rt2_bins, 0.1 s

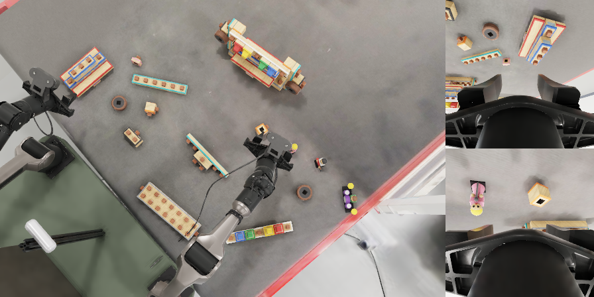R 569 -174 120, 59 31 -75, -36 93 10, 76. L 195 354 214, 59 16 -79, -26 97 0, 58. Camera 304 -226 1498, 10 10 -99, 74 -68 0

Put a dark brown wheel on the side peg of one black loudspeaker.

0 129 118 125 125 132 127 25 128 128 128 128 128 128 80
